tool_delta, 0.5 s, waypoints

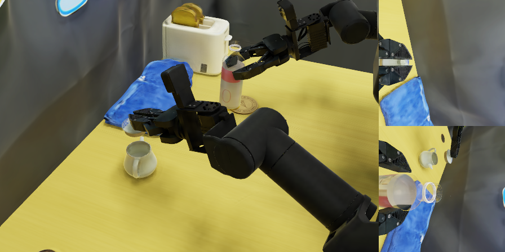R 115 536 902, -91 35 -21, -22 0 97, 61. L -123 539 683, -72 35 60, 64 0 77, 13. Camera 711, 0 64 77, 100 0 0

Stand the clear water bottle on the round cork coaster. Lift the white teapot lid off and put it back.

R466537461499498500459 L461501513500499500487
